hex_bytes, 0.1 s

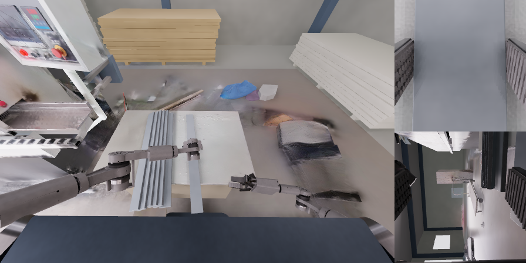R 169 649 239, -99 5 15, 5 100 1, 67. L -29 771 510, -4 88 46, 100 -1 9, 60. Base. Head 0 49. Camera 793, 0 76 65, 100 -1 0

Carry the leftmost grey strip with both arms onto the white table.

80080080080080080025D7F480981D80280B801AF9800800800800800
